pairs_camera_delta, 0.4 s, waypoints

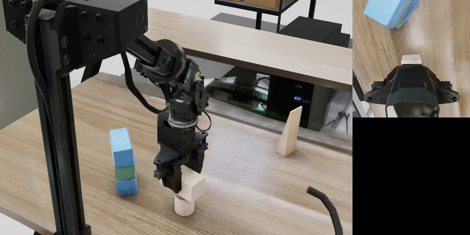R 8 86 707, 0 85 52, 69 -38 62, 29. Camera 502, 0 -85 -52

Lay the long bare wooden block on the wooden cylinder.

position x=+2 y=+0 z=+0 rotation rx=-0.5 ry=-0.1 rz=-0.1 grip=-11
